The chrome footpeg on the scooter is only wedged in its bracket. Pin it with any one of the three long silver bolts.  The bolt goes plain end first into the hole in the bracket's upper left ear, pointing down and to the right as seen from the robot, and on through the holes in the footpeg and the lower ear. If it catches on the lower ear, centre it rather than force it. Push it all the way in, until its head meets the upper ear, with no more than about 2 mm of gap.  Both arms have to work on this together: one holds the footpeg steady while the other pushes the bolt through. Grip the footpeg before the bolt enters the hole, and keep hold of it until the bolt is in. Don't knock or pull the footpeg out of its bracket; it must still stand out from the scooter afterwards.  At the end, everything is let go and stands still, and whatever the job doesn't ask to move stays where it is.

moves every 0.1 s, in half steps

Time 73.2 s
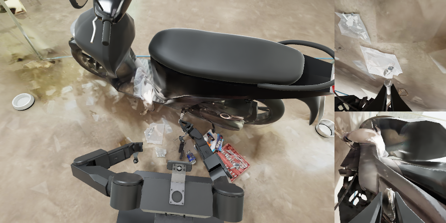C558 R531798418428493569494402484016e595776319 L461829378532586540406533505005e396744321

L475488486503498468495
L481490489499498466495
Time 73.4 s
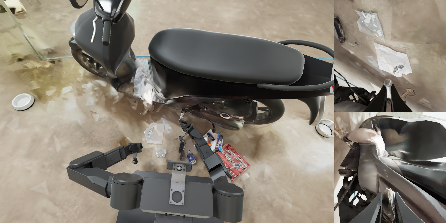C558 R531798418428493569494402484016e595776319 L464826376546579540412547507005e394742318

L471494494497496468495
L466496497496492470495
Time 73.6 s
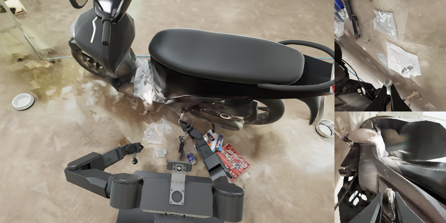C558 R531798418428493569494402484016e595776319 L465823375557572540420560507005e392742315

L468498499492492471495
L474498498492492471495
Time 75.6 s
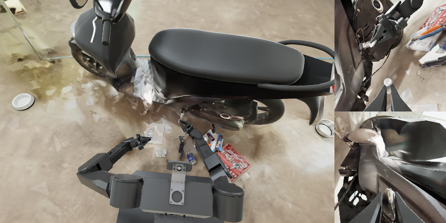C558 R531798418428493569494402484016e595776319 L483804385593506536521571433005e401755316

L517494531468492480495
L514496529468492480495
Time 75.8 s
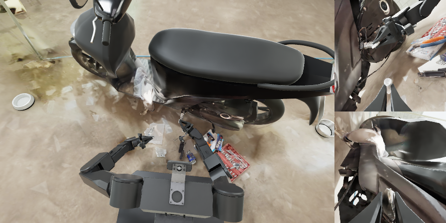C558 R531798418428493569494402484016e595776319 L486802387593503537528560425005e403757317

L513492537469490482495
L517494535467492483495
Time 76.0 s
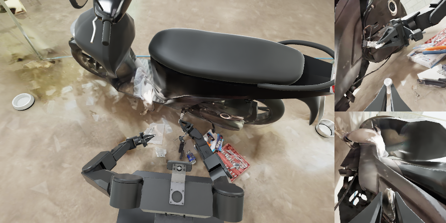C558 R531798418428493569494402484016e595776319 L489801390592500539534548419005e405758319

L519496535467494483495
L517496537467492483495
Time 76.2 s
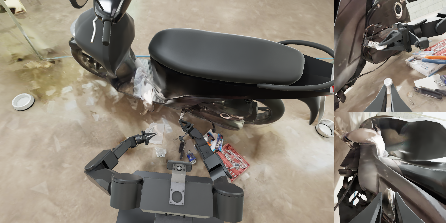C558 R531798418428493569494402484016e595776319 L492799392592498540538535414005e407759321

L517496539467492485495
L517498537467492485495
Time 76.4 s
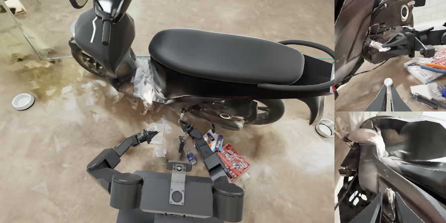C558 R531798418428493569494402484016e595776319 L495798395591497542541521411005e410760322

L521496540467492483495
L521498540467492483495
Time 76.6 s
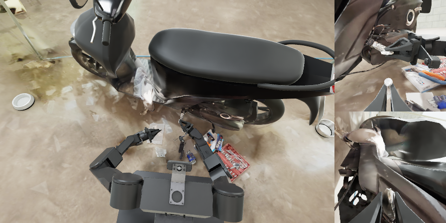C558 R531798418428493569494402484016e595776319 L498796399590496544544506410005e413762324

L521500540465494485495
L521500542465494485495
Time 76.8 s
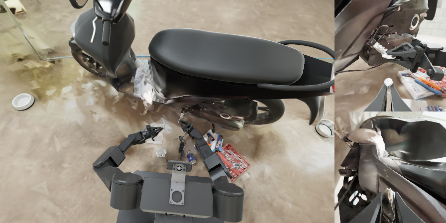C558 R531798418428493569494402484016e595776319 L502795402589496545544492411005e416763327

L524498544467492485495
L526500546465492485495
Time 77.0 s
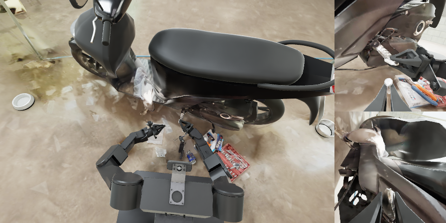C558 R531798418428493569494402484016e595776319 L505794406588496547545478414005e420764329

L532500544465492485495
L532500548467490485495e547520516
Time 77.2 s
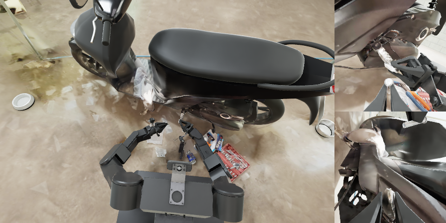C558 R531798418428493569494402484016e595776319 L510792409587497549544464418005e424766331

L536498551467490483495
L534500551469488484495
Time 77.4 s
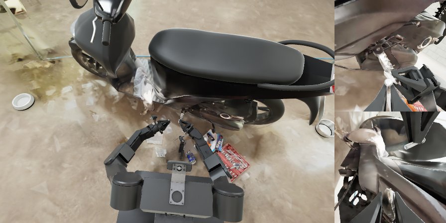C558 R531798418428493569494402484016e595776319 L515791414586497551544452424005e429768332

L521504540481490491495
L515504531489490493495
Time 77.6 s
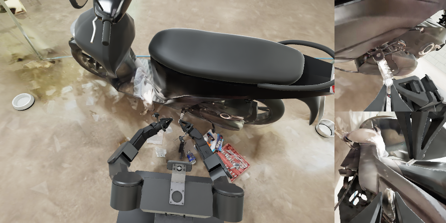C558 R531798418428493569494402484016e595776319 L518790417584496554543446428005e433768334

L510512529490488497495
L512510527492490497495
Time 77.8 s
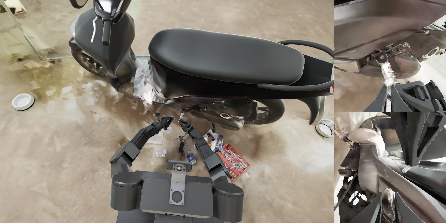C558 R531798418428493569494402484016e595776319 L520790419583496556545444431005e435769335

L512504523494492496495
L504506524494492498495
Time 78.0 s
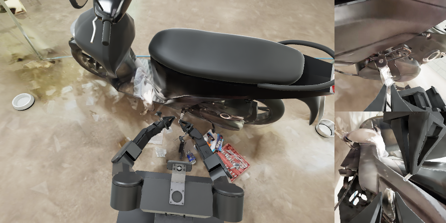C558 R531798418428493569494402484016e595776319 L522789421581496558545442432005e438769336

L499508518494492498495
L499510518494492498495
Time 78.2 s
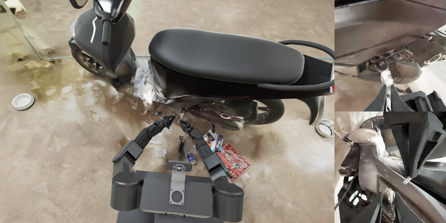C558 R531798418428493569494402484016e595776319 L523789422580496560546441434005e439770336

L501510516496494498495
L503510516496494498495
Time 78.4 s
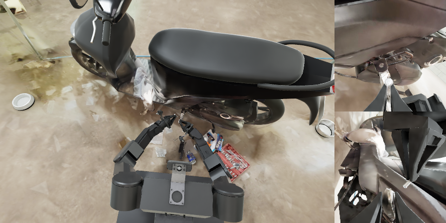C558 R531798418428493569494402484016e595776319 L524789423580496560546440435005e440770336

L499510516496494500495
L493510511496494500495
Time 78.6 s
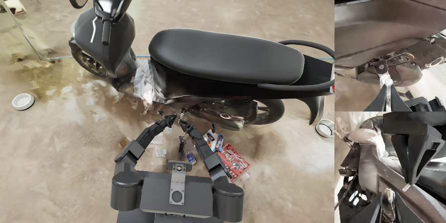C558 R531798418428493569494402484016e595776319 L525789424579496561547439436005e441770337

L489510509
L488510505
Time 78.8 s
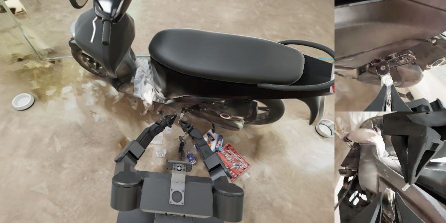C558 R531798418428493569494402484016e595776319 L525789424579496562547439436005e441770337

L490512503
L490512503
L490510503
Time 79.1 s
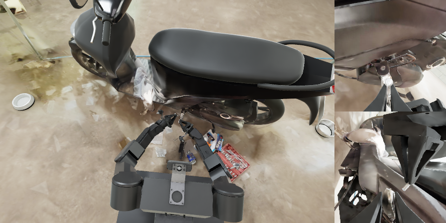C558 R531798418428493569494402484016e595776319 L525789424579496562547439436005e441770337

L492512503
L494510502
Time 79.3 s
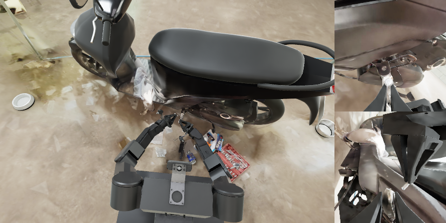C558 R531798418428493569494402484016e595776319 L524789425578496562547439437005e441770337

L496508500
L498504500
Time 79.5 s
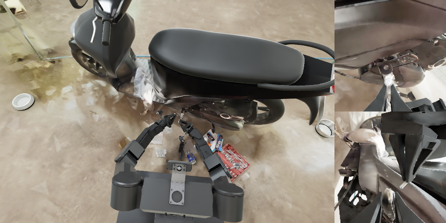C558 R531798418428493569494402484016e595776319 L524790425578497562548439437005e441770337

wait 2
L505496514
L512492525
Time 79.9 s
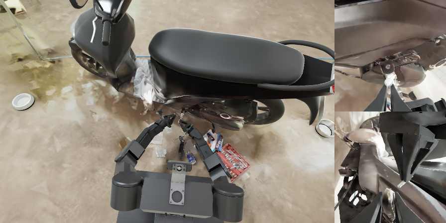C558 R531798418428493569494402484016e595776319 L524791426578498563549438438005e442770337

L512490523
L518484521
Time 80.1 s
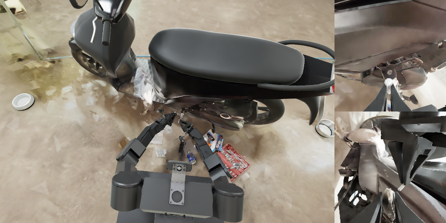C558 R531798418428493569494402484016e595776319 L525789428577497563549439438005e444769339

L516490519
L518494519
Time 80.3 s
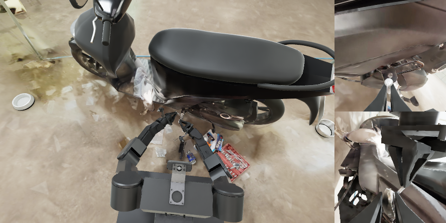C558 R531798418428493569494402484016e595776319 L526789430577497563549438438005e445768341

L513492513
L513496509
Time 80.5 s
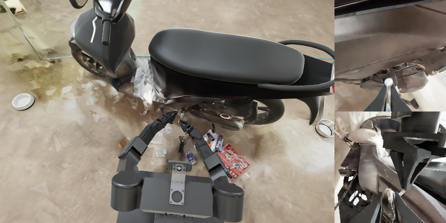C558 R531798418428493569494402484016e595776319 L527788431577497563548438438005e446767342

L513498509
L517498511
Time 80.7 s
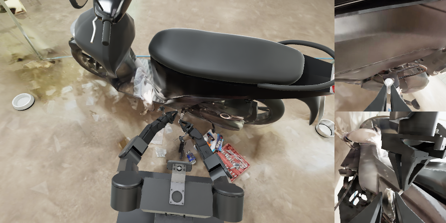C558 R531798418428493569494402484016e595776319 L527789432577497564549438438005e447767343

L519492513
L519494511
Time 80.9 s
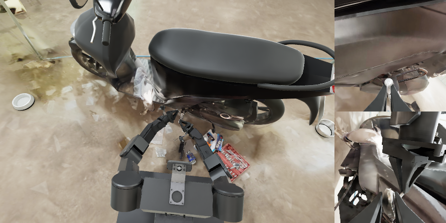C558 R531798418428493569494402484016e595776319 L528788434577497564548438438005e449766344

L512498505
L510500499
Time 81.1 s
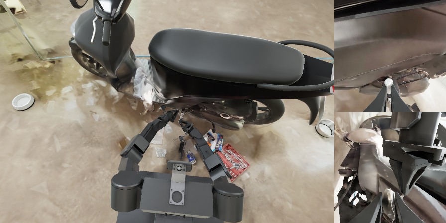C558 R531798418428493569494402484016e595776319 L529788434577497564548438439005e450766344

L508500497
L508498497
L508498497
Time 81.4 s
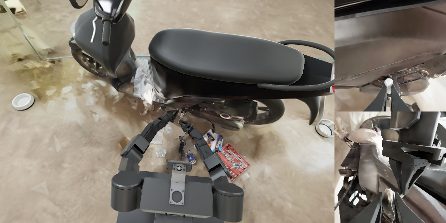C558 R531798418428493569494402484016e595776319 L529788434577497564548438438005e450766345

L508498499
L506498500
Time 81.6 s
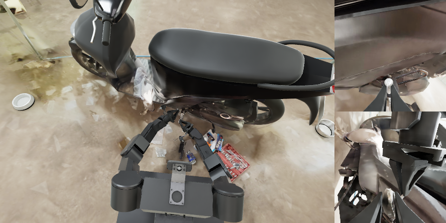C558 R531798418428493569494402484016e595776319 L529788434577497563548438438005e450766345

hold
hold
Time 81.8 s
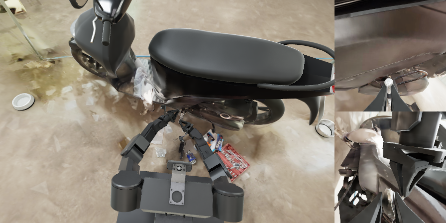C558 R531799418428493569494402484016e595776319 L530788434577497563548438438005e450765345

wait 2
L504502502
L510502503
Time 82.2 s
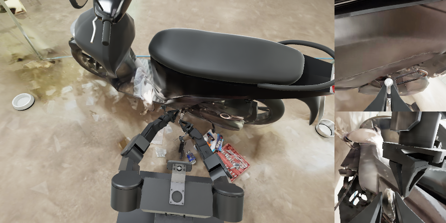C558 R531799418428493569494402484016e595776319 L530788434577497563548438438005e450765345

L516502505
L516500503
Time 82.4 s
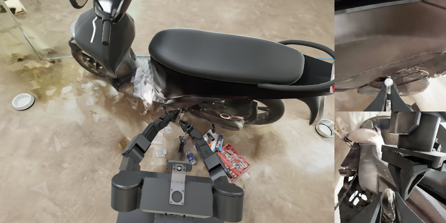C558 R531799418428493569494402484016e595776319 L532788434578497563548438438005e452765346

L508502501
L504506500
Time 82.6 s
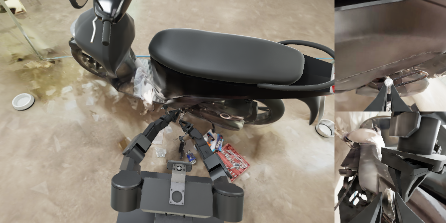C558 R531799418428493569494402484016e595776319 L532788434578497563548438438005e452765346

L502506500
L506506500
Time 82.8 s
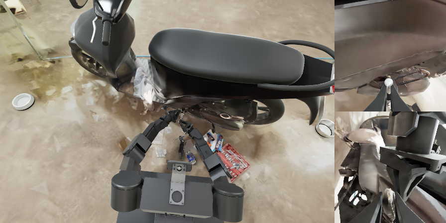C558 R531799418428493569494401484016e595776319 L532789434577497563548438438005e453765346

L506504498
L508506495
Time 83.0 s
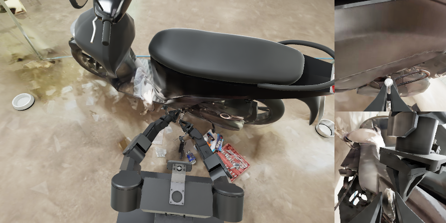C558 R531799418428493569494401484016e595776319 L532789435577496563548438438005e453765346

L508508495
L507510493
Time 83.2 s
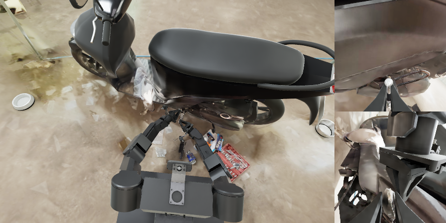C558 R531799418428493569494401484016e595776319 L532789435577496564548439438005e453765346

L507508493
L507508493
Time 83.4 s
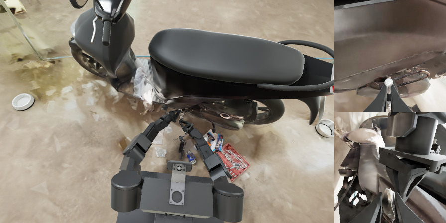C558 R531799418428493569494401484016e595776319 L532789435577496564548439438005e453765346

L507506493
L507506493
L507506493
L507504493
L508502495
L508502495
L508502495
L508500497
L510496497
L512494497502502500495
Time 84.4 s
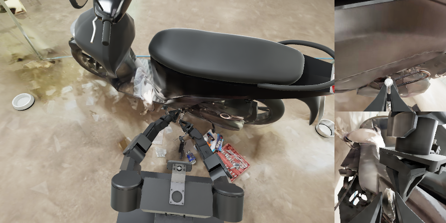C558 R531799418428493569494401484016e595776319 L532789435577496564548439438005e453765346

L512492499
L510496499
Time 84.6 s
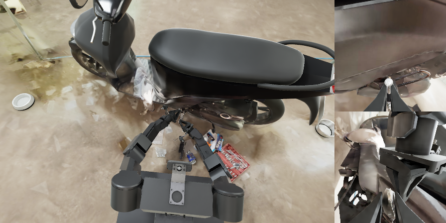C558 R531799418428493569494401484016e595776319 L532789435577496564549439437005e453765346

L512494497
L512498497
L512496497
L512496497
L512498497
L512498495
L510498497
L512496497
L512494495500504498495
L511494493
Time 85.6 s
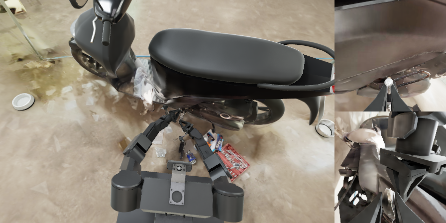C558 R531799418428493569494401484016e595776319 L533789435577496563548439437005e453765346

L511494493
L506490498502502496495
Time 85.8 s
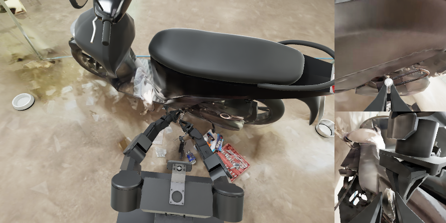C558 R531799418428493569494401484016e595776319 L534789434578497563548439437005e454765347

L504490498
L504488498
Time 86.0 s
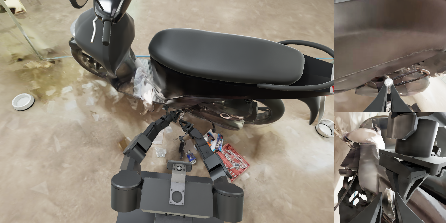C558 R531799418428493569494401484016e595776319 L534789434578497563548439437005e454765347

L504490498
L504490498
L504490498
L504490498
L504490498
L504490498
L504490498
L504490498
L504494502
L506496504
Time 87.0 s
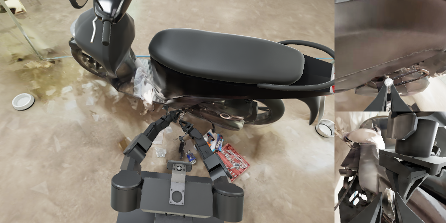C558 R531799418428493569494401484016e595776319 L534789434578496563548439437005e454765347

L508502503
L512504501
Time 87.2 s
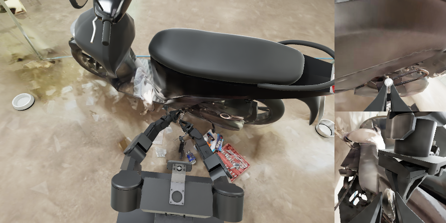C558 R531799418428493569494401484016e595776319 L534789434578495562547438437005e454764347

L514506499
L516506499
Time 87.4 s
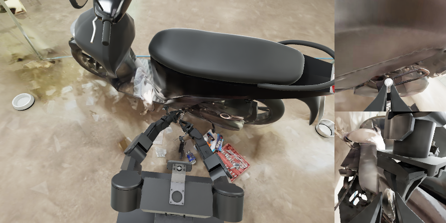C558 R531799418428493569494401484016e595776319 L534790434578495563547438437005e455764347

L514504499
L512502501
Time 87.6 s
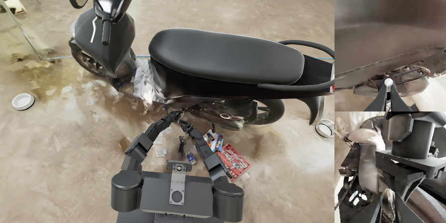C558 R531799418428493569494401484016e595776319 L535790434578495563547438437005e455764347

L510500501
L508500501
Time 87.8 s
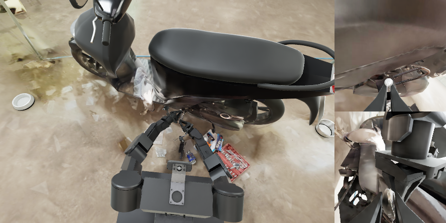C558 R531799418428493569494401484016e595776319 L535790434578495563547438437005e456764347

L508498501
L508498501
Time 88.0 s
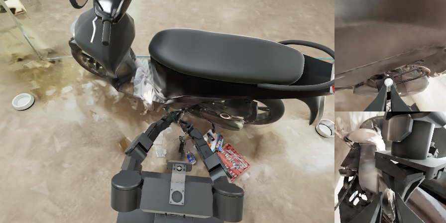C558 R531799418428493569494401484016e595776319 L535790434578495562547438437005e456764347

L508498501
L508498501
L504498502502502500521
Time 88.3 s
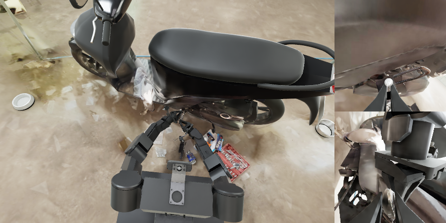C558 R531799418428493569494401484016e595776319 L535790434578495562546438437007e456764347

L502498502502502500521
L498498504500500502517
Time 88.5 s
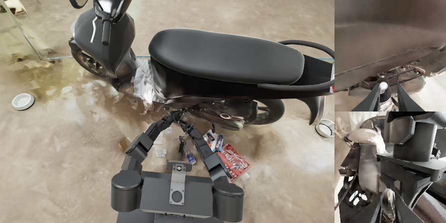C558 R531799418428493569494401484016e595776319 L536789433579493560544438435024e456764348

L489502509
L483500509
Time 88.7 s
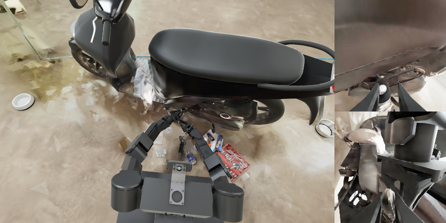C558 R531799418428493569494401484016e595776319 L536789433580494560545439435025e456764348

L479494512
L479496512
